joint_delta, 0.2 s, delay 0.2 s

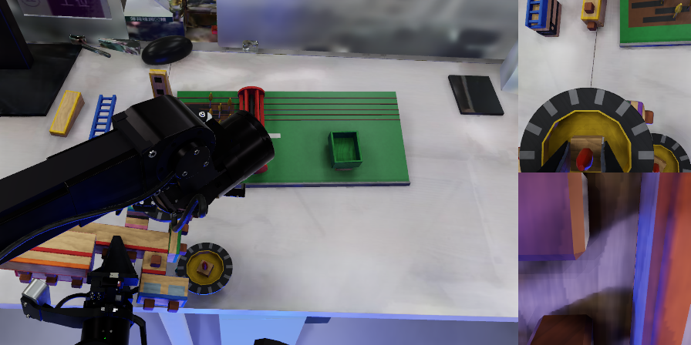R joints 79 139 83 64 71 -82, 256 188 120, 99 15 2, 3 -27 96, 31. L joints -45 101 95 -76 -34 -49, 319 123 182, 45 31 -84, 16 -95 -26, 20. Camera -1 -2 701, 57 1 -82, 8 -100 4

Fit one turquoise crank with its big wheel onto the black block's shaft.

R500504502494494498469 L501498497508492503480
